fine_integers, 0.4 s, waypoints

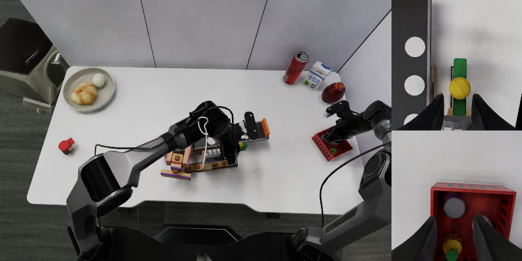R 363 -455 71, 15 9 -98, 52 -86 0, 31. L 265 -93 175, 6 -33 -94, -98 -20 0, 23. Camera 2 0 859, 42 3 -91, 4 -100 -1
36318,-45513,7098,-29730,-8294,-2672,3097,26544,-9348,17483,22407,-18380,3854,2296

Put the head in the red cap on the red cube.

36313,-45500,7075,-29734,-8296,-2689,3018,29851,-6068,21020,22648,-18061,4288,2382
